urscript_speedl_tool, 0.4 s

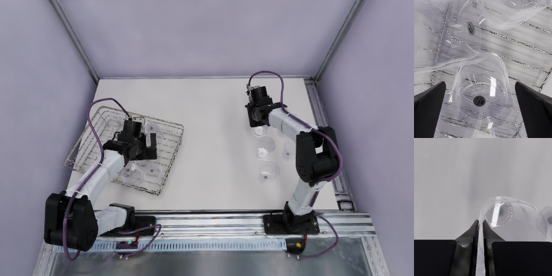R 199 872 594, -5 82 58, 98 -6 17, 6. L -269 866 438, -5 84 55, 100 3 5, 89. Camera 960, -1 86 51, 100 1 0

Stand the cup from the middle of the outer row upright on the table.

speedl(in_tool([0.001, 0.003, -0.001, 0.00, -0.01, 0.00]), a=5) # right
rq_move(255) # right
speedl(in_tool([0.000, -0.002, 0.000, 0.00, 0.00, 0.00]), a=5) # left
rq_move(0) # left
